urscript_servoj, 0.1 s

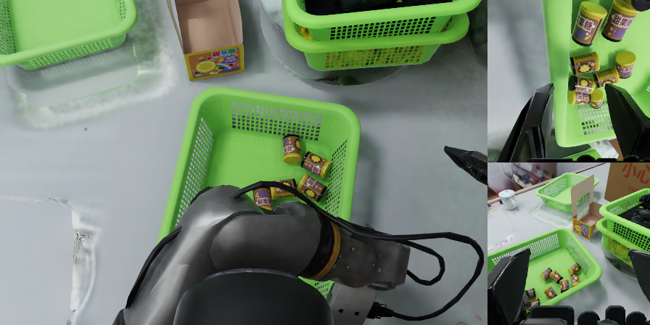R joints -27 -86 -38 -1 61 67 69, 258 -203 367, 58 74 -34, 78 -62 -3, 78. L joints -135 -6 -109 4 -22 7 -65, 205 -94 111, 35 15 -93, 12 97 20, 39. Camera 7 3 862, 39 4 -92, 2 -100 -3
servoj([-0.4760, -1.5067, -0.6572, -0.0226, 1.0643, 1.1742, 1.2082]) # right
rq_move(12) # right
servoj([-2.3502, -0.1073, -1.8979, 0.0644, -0.3923, 0.1173, -1.1258]) # left
rq_move(133) # left

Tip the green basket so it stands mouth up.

rq_move(10) # right
servoj([-2.4160, 0.1111, -1.8400, -0.1704, -0.4104, 0.1574, -1.0524]) # left
rq_move(97) # left
